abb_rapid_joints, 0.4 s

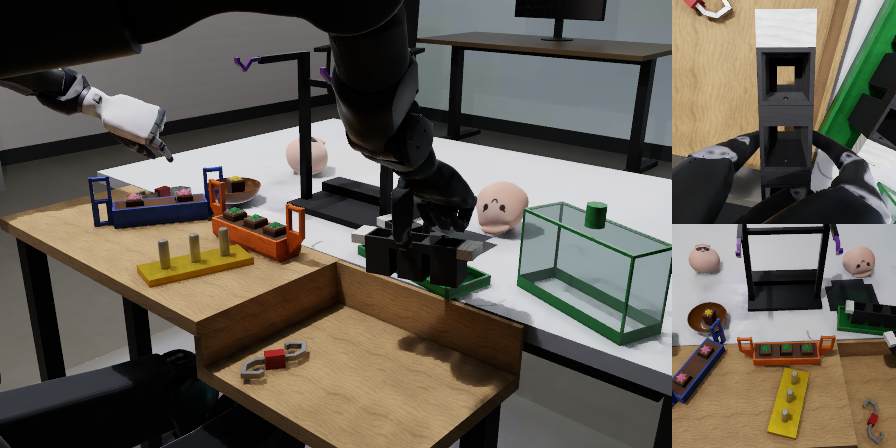R joints -88 -56 123 4 39 16 -11, 506 -295 81, -3 10 -99, 97 23 0, 35, tips -4 92 169, -5 145 185, -15 93 120, -33 96 122, -55 97 119. L joints -63 63 -85 32 67 -21 41, 535 342 82, 58 14 -81, 24 -97 0, 34, tips -1 109 159, -1 165 168, 8 104 106, 27 105 107, 46 109 110. Camera -155 -801 418, 67 66 -34, 70 -72 -1
T_ROB_R: MoveAbsJ [-88.1,-55.7,122.7,3.5,39.0,15.8,-11.1], vmax, fine, tool0;
T_ROB_R: g_MoveTo 34.8;
T_ROB_R: Set_thumb [-3.5,91.9,169.2];
T_ROB_R: Set_index [-4.5,144.8,185.5];
T_ROB_R: Set_middle [-15.5,92.8,119.7];
T_ROB_R: Set_ring [-33.3,95.6,122.1];
T_ROB_R: Set_little [-54.7,96.5,119.4];
T_ROB_L: MoveAbsJ [-62.6,63.1,-85.2,31.9,67.5,-21.2,40.5], vmax, fine, tool0;
T_ROB_L: g_MoveTo 34.2;
T_ROB_L: Set_thumb [-0.7,108.7,158.9];
T_ROB_L: Set_index [-0.5,165.3,167.6];
T_ROB_L: Set_middle [8.4,103.8,106.2];
T_ROB_L: Set_ring [27.1,104.9,106.9];
T_ROB_L: Set_little [45.7,109.4,109.6];

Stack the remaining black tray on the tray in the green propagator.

T_ROB_R: MoveAbsJ [-96.7,-46.2,123.2,12.5,55.9,24.7,-7.4], vmax, fine, tool0;
T_ROB_R: g_MoveTo 0.0;
T_ROB_R: Set_thumb [-3.5,91.8,169.2];
T_ROB_L: Set_thumb [-0.7,109.0,158.8];
T_ROB_L: Set_index [-0.5,165.6,167.6];
